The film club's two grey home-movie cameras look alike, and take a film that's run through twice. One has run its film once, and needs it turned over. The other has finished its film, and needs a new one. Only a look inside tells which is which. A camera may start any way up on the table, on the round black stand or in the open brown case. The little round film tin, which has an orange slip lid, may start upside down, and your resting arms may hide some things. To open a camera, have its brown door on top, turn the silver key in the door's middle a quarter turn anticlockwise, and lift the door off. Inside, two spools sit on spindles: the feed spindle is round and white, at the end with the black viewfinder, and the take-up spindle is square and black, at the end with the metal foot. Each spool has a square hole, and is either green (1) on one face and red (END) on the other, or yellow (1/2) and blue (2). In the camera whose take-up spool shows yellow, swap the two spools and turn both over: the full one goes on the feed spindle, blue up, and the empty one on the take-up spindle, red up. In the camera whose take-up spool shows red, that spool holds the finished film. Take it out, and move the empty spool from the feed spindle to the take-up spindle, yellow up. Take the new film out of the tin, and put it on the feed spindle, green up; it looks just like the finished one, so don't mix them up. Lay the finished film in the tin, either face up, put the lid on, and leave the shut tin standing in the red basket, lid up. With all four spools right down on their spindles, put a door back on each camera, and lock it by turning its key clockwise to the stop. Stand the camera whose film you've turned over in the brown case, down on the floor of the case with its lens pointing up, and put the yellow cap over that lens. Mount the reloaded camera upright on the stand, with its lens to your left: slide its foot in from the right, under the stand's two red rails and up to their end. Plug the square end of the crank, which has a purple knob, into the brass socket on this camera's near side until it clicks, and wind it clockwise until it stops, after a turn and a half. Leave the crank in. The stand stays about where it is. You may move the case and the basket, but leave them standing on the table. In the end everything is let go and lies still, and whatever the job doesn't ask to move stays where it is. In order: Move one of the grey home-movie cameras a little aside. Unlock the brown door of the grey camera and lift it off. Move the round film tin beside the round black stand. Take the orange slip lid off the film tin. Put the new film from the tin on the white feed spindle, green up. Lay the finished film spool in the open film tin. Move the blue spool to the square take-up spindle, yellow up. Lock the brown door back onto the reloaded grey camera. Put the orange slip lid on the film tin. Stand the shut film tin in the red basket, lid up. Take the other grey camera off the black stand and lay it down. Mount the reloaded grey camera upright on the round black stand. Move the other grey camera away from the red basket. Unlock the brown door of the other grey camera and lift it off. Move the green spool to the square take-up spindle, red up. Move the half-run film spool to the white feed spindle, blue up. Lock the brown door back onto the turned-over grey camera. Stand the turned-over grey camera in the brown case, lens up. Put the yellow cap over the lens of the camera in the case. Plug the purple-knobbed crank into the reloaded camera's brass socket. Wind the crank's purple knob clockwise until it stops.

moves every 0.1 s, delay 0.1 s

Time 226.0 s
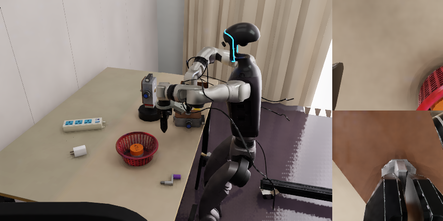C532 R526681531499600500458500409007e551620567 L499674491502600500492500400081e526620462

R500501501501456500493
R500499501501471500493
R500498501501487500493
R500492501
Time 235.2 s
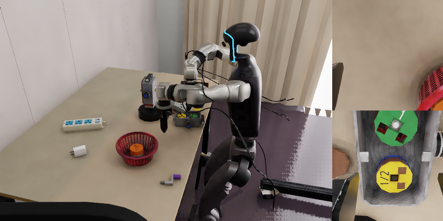C532 R526674531499600500492500400059e551615566 L499674491502600500492500400081e526620462

R519514499499495500486
R524517498499493500492
R516512499499496500500
R509513501
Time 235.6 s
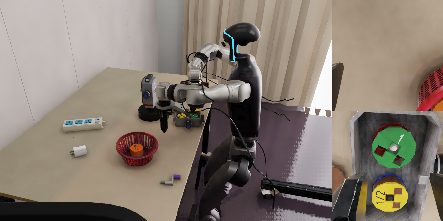C532 R531677530498600499498499400047e552616568 L499674491502600500492500400081e526620462

R505515501
R503514501500499500500
R503512501
R502511501
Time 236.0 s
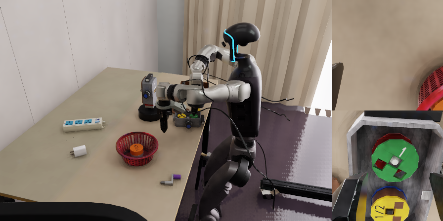C532 R532681531497600498498498400047e552618569 L499674491502600500492500400081e526620462

R503509501
R502508500
R502509501
R502511501
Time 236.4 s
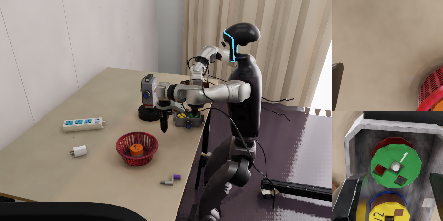C532 R533683530497600498499498400047e552620569 L499674491502600500492500400081e526620462

R502512501
R502510501
R502507501
R502504501
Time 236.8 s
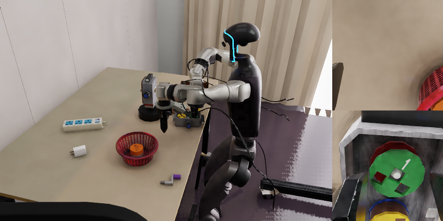C532 R532686530497600498499498400047e552621569 L499674491502600500492500400081e526620462

R503503501
R503503501
R503503501
R502502501
R502501500
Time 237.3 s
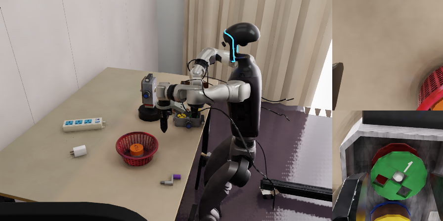C532 R533686531497600498499498400047e552622569 L499674491502600500492500400081e526620462

hold
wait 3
R500500500501501500460 L507502513506499495474
R500500500501501500460 L514505527512497491474
R500500500500500500462 L513505526511497491485
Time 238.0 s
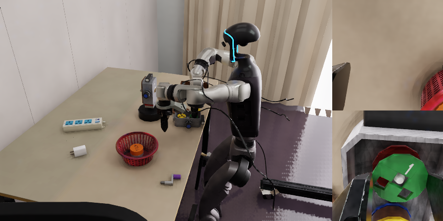C532 R533686531497600498499498400039e552622569 L501675494507600505493505400057e526621462

R500500500500500500462 L515503528512496490500
R500500500500500500462 L518502532514496488500
R500489500 L521501537517495485500
R499477500 L522499537517495485500
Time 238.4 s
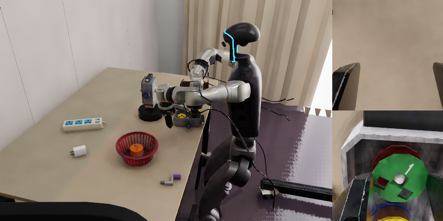C532 R533686531497600499499499400039e552621569 L507677504520596520499520402056e525623464

R500468502496500500490 L521496536517494484500
R500466503492500500490 L520495534516493484500
R501467507485501501490 L519492533516494483500
R502467509480500502490 L518490530515493483500
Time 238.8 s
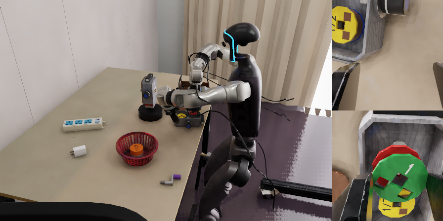C532 R532676533496600492496492400039e557616574 L514677515535586538511536407056e524626466

R502470509476500503490 L517488528515493483500
R503473506475499503490 L516487527515493483500
R501477504476500504490 L515486526515493482500e500515501
R499479504476501505490 L514484524514493482500e500515501
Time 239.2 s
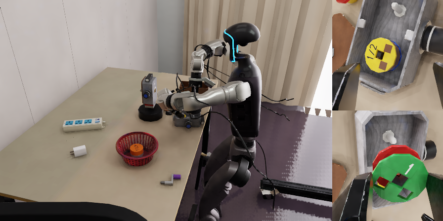C532 R533667537492593464494464407039e566616582 L520674524548570554528546416056e523630467

R499482503476502505490e522513515 L511481522514493482500
R499483503477503506490 L510480521514493482500
R498482502477503507490 L509480518514493481500
R497482503477504507490 L507480516513493481500
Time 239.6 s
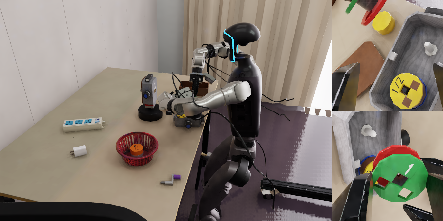C532 R533663539485579441492439421039e574620587 L524669530556550567545549426056e524635467

R497484503477504507490 L504479515513493482500
R497485504477505507490 L503479514513493482500
R497486504478506507490 L502479512513493481500
R497487504478506507490 L501478510513493481500
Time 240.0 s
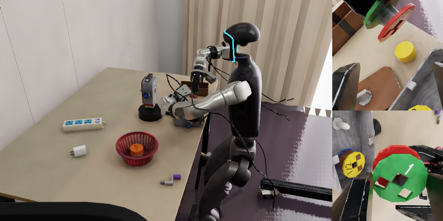C532 R533659540476559423491419441039e581625590 L525664535558528577562547436056e524638467

R498488504478507508490 L500483507509496487500
R497489504478507508490 L500489504505498494500
R497491505479508508490 L501494502
R497492504478508508490 L500497501
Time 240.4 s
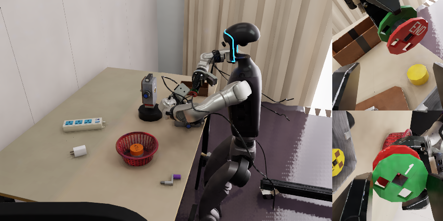C532 R533658541466535413492406465039e586630591 L525660536557516580569544442056e525640467

R497495506478509508490e514521499 L500497501
R497496505479510508490e513522498 L500497501
R496497505479510508490 L500497500
R496499506481510508490 L500498500
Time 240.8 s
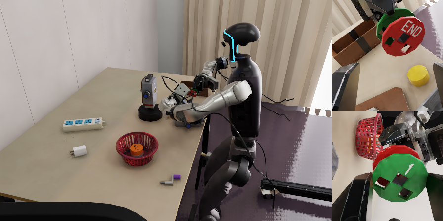C532 R532659543453510412496400491039e590637590 L526660536557516580569544442056e525640467

R498499504486506505490
R498501504491505504490
R499502503492504503490
R500505503491505502490
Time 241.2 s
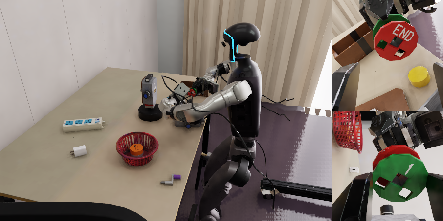C532 R532660544447495415500400506039e592642589 L525659536557515581569544443056e525640467

R500505503490505502490
R500504503491505502490
R500502502495503502490
hold
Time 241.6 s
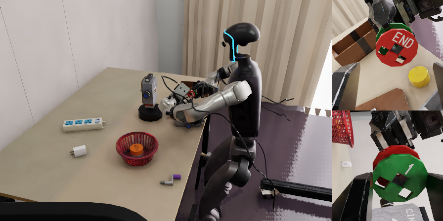C532 R531662545442486419503401515039e593645588 L525659536557515581569544443056e525640467

hold
hold
R501498499
hold
hold
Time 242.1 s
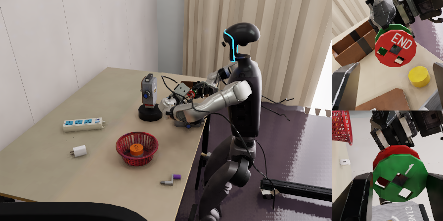C532 R531662545442486419504401515039e593645588 L525659536557515581569544443056e525640467

hold
hold
hold
hold
hold
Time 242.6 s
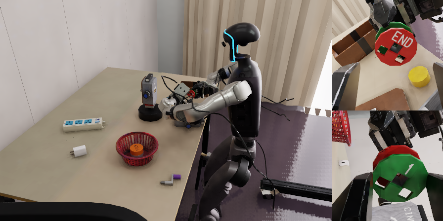C532 R531661544442485420504401515039e593645588 L525659536557515581569544443056e525640467

hold
L503501504
L506503507501499501500
L508504509
L509506509501499501500
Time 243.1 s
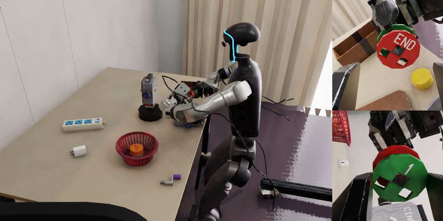C532 R531661544442485420504401515039e593645588 L526659538556514582569546444056e525641467

L509506509
L508505509
L506504506
L505503505
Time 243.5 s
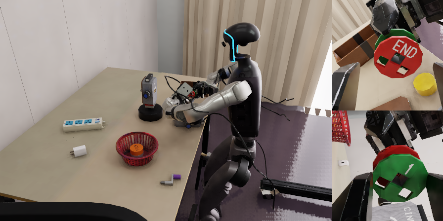C532 R531661544442485420504401515039e593645588 L529660541555514582570546445056e525641468

L505503506
L507503507
L507503508
L506502507
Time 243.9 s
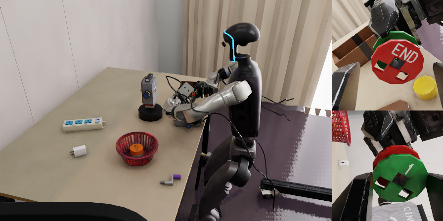C532 R531661544442485420504401515039e593645588 L530661543555514582570546446056e525642469

L504501504
L502501502
L502501501
hold
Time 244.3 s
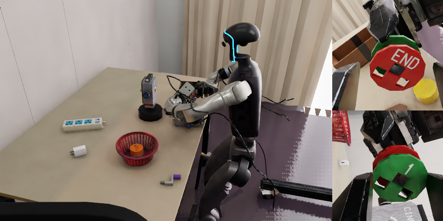C532 R531661544442485420504401515039e593645588 L531661544555514582570546445056e524642469

hold
hold
L501500500500501500460
L500500500500501500460
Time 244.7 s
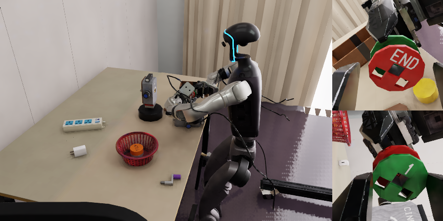C532 R531661544442485420504401515039e593645588 L531661544555514582570546445049e524642469

L500500500500500500460
L500500500500500500463
L501500500500500500463
L500500500500500500463
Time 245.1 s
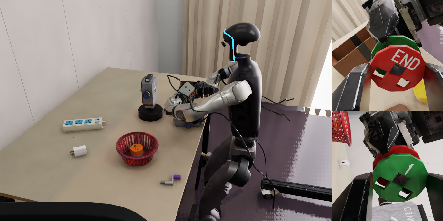C532 R531661544442485420504401515039e593645588 L531661544555514582570546445038e524642470

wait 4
R500500501500500500515
R500500501500500500515
R500500501500500500514
hold
hold
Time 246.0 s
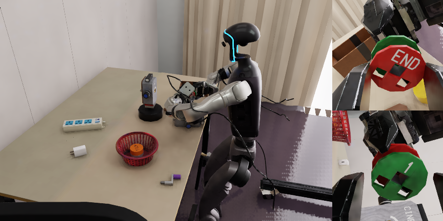C532 R531661545442485420504401515053e593645588 L531661544556514582570546445038e524642470

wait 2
R502501502
R503501504
R508502514
R512503522502500499500
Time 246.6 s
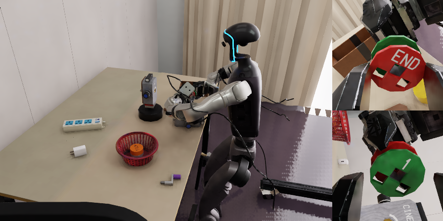C532 R532661547442485420504401516053e593644588 L531661544556514582570546445038e524642469

R501498518506500496500 L495504486497498499490
R487491509509499494500 L490507472494496499490
R476484502510499493500 L488509462492495498490
R483490502506500494500 L494505475496497498490
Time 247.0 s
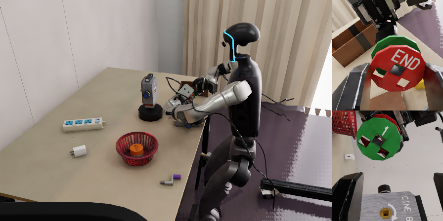C532 R530659551443494418501400507053e593641589 L528663538553519583571543445038e525640465

R486494499506501493500 L494506475496497498490
R484495498508501492500 L491507471494496498490
R479490496510500491500 L487509462492494498490
R485494497507500493500 L491507473495495499490
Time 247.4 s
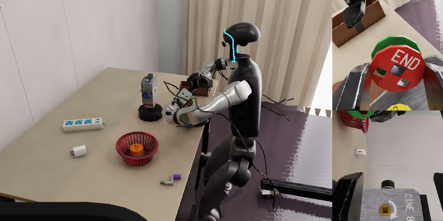C532 R523655551443509418492400494053e588636590 L524666526548525584575538446038e528638459

R488497498507500492500 L491507472495495499490
R488499496509500491500 L489509468494495498490
R485496495510499491500 L486510461492493498490
R490499496506500493500 L489507472494495498490
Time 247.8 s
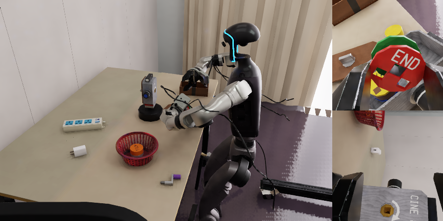C532 R519654550445522419485402484053e584633590 L521668517545530584578534447038e531636454

R491501496507500493500 L490507471494495499490
R491501495509500492500 L488509467493494498490
R489498493510499492500 L485511459491492499490
R492500495507499493500 L489508470494494499490
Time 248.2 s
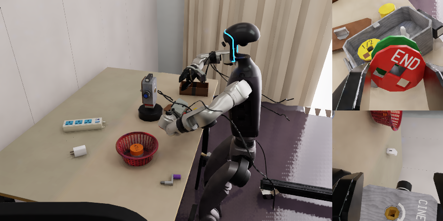C532 R516654548449537422476407471053e580630589 L517671505540537584581528449038e533635451

R492503494509499491500 L494505483497497499490e505504496
R490504493514499489500 L498502493
R490505490517499487500 L498501497
R492508491518499486500 L499501497
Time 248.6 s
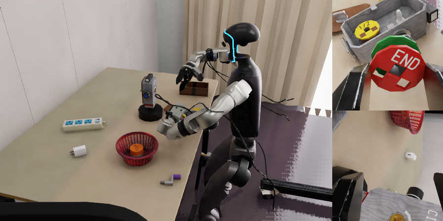C532 R513655545457554428467416456053e574626588 L516672502539537584583527450038e534636450

R494510491518500486500 L499502497
R496511490518499486500 L500502497
R498513490519500486500 L500502497
R499513490520499487500 L500502498
